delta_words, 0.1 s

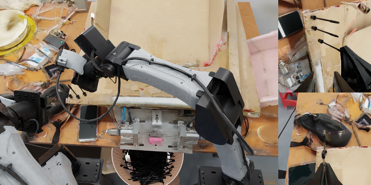R -230 525 341, -76 64 8, 8 -2 100, 3. L -271 483 243, 16 74 65, 9 -66 74, 23. Camera 778, -4 87 49, 100 4 0

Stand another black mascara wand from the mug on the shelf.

R left 3 down 7 near 3 tipaway 0 close 3 L right 2 down 7 ccw 1 tipright 3 open 1
